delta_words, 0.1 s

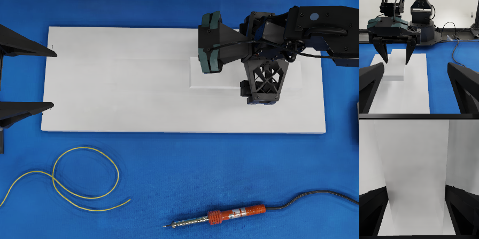R 134 677 226, -16 99 4, 0 -4 100, 54. L -176 497 157, 100 -2 -1, -1 1 -100, 65. Camera 771, 2 98 20, 100 -2 0

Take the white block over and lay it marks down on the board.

R right 11 down 24 away 8 tipnear 2 cw 1 tipright 8 close 41 L right 2 down 7 away 1 tipleft 1 open 1
